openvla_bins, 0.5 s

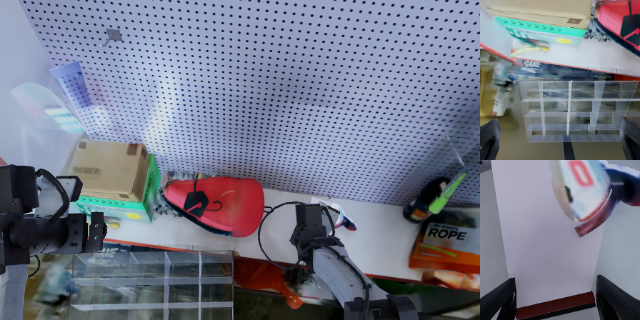R 214 220 884, 29 11 95, 86 40 -31, 68. L -318 138 606, -4 16 99, 100 -3 4, 98. Camera 886, 4 -60 -80

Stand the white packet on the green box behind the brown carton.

110 106 108 144 144 79 163 162 105 134 155 134 161 223
